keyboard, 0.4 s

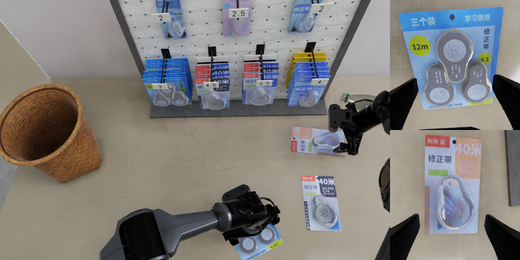R 363 876 435, -26 96 11, 18 -6 98, 88. L 65 886 163, 4 100 2, 91 -5 41, 99. Camera 927, -9 87 48, 99 11 0

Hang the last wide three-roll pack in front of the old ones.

R> a1 f16 s1 k1 j1 x1 L> f15 j2
